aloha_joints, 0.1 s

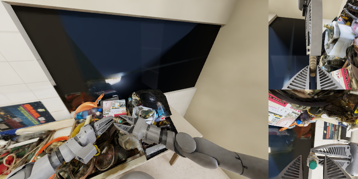R joints -47 -70 -50 -142 -146 -4 2, 357 118 315, 42 90 -7, -90 42 -10, 47. L joints 109 23 -32 -136 50 -41 -1, 373 167 312, 79 -60 -9, -12 0 -99, 13. Base. Camera 51 24 711, 86 0 -50, 0 -100 0
[1.908, 0.395, -0.563, -2.370, 0.880, -0.714, -0.022, 0.11, -0.825, -1.216, -0.875, -2.486, -2.543, -0.068, 0.032, 0.39, 0.000, 0.000, 0.000]

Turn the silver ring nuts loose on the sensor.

[1.908, 0.395, -0.563, -2.370, 0.880, -0.714, -0.022, 0.00, -0.832, -1.213, -0.869, -2.488, -2.218, -0.069, 0.016, 0.40, 0.000, 0.000, 0.001]
